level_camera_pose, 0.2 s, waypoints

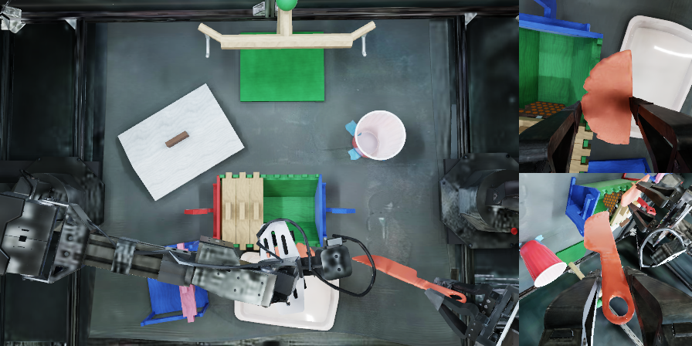R 265 651 -143, -74 57 37, -68 -64 -37, 21. L 37 766 -107, 24 97 3, 20 -2 -98, 46. Camera 900, -2 100 7, 100 2 0
R566663214426557537432436463021 L509691223524597503520498402046

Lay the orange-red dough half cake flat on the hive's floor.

R566663214427557537432436463000 L510688231528596503518498402002
